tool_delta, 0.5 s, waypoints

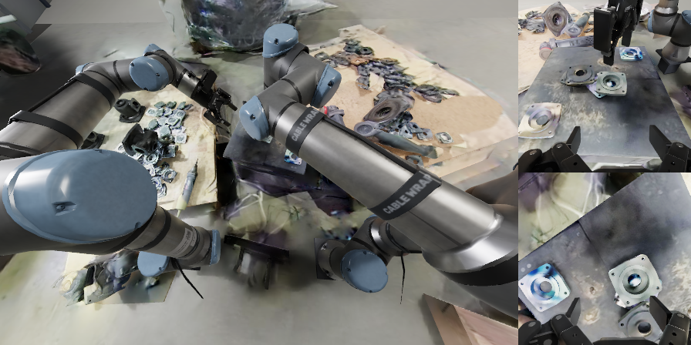R 43 491 389, 1 100 2, -68 -1 73, 87. L -127 485 455, 72 67 -20, -27 0 -96, 88. Camera 567, -3 93 38, 100 3 0

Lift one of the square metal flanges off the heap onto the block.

R510539517500499447501 L500500500
